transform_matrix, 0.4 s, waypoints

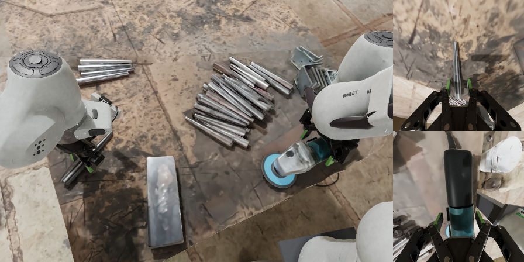R 279 -419 47, -20 -6 -98, -93 -29 21, 87. L 339 181 25, -8 7 -99, -68 -74 0, 46. Camera 69 -1 703, 42 -15 -90, -17 -98 8
right matrix: 0.300 -0.932 -0.203 0.279 -0.954 -0.295 -0.058 -0.419 -0.006 0.211 -0.978 0.047; gripper: 0.087
left matrix: 0.732 -0.677 -0.075 0.339 -0.674 -0.736 0.067 0.181 -0.100 0.002 -0.995 0.025; gripper: 0.046

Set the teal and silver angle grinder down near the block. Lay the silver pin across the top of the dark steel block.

right matrix: 0.300 -0.933 -0.198 0.279 -0.954 -0.294 -0.062 -0.420 -0.001 0.208 -0.978 0.048
left matrix: 0.734 -0.675 -0.082 0.345 -0.671 -0.738 0.067 0.183 -0.105 0.006 -0.994 0.018; gripper: 0.047
